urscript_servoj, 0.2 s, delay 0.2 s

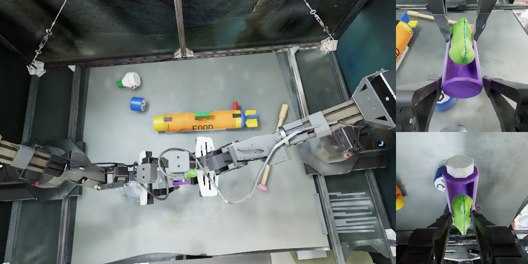R joints 11 6 16 -11 36 20, -73 9 146, 0 53 -85, -100 2 1, 27. L joints -19 3 53 -34 -31 22, -72 52 96, 0 -88 -47, -100 1 -1, 52. Camera -181 -17 835, 32 -1 -95, -9 -100 -1
servoj([0.1839, 0.1006, 0.2774, -0.1905, 0.6269, 0.3435]) # right
rq_move(144) # right
servoj([-0.3246, 0.0557, 0.9318, -0.6017, -0.5496, 0.3815]) # left
rq_move(39) # left

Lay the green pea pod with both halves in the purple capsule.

servoj([0.1833, 0.1263, 0.2980, -0.2001, 0.5942, 0.3538]) # right
rq_move(217) # right
rq_move(109) # left
